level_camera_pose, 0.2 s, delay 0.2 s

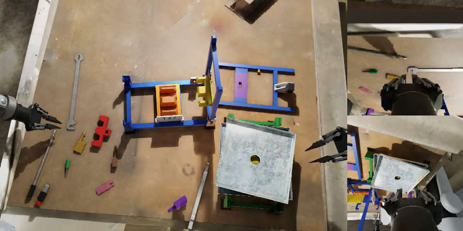R 394 932 197, -63 76 -16, 20 -5 -98, 33. L -402 1100 339, 54 84 -1, 1 0 100, 16. Camera 1149, 0 95 32, 100 0 0
R599733299437576484520495402033 L400775335554584499501500600016

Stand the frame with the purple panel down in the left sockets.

R598734301439578485519495402033 L399774335555584500501500600016
